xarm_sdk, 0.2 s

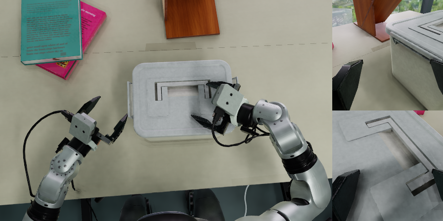R 315 -93 159, 47 75 -47, 87 -48 9, 82. L 311 129 146, 79 -59 -14, -60 -80 2, 78. Camera 78 7 918, 28 -1 -96, -5 -100 0
right.set_servo_cartesian([315.5, -93.3, 159.3, 169.0, -61.6, 70.6])
right.set_gripper_position(850)
left.set_servo_cartesian([310.7, 129.1, 146.3, 173.1, -81.8, -30.0])
left.set_gripper_position(813)

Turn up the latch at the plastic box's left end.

right.set_servo_cartesian([314.7, -93.0, 161.6, 170.5, -60.8, 68.9])
left.set_servo_cartesian([309.6, 135.8, 146.6, 149.4, -81.0, -7.2])
left.set_gripper_position(821)
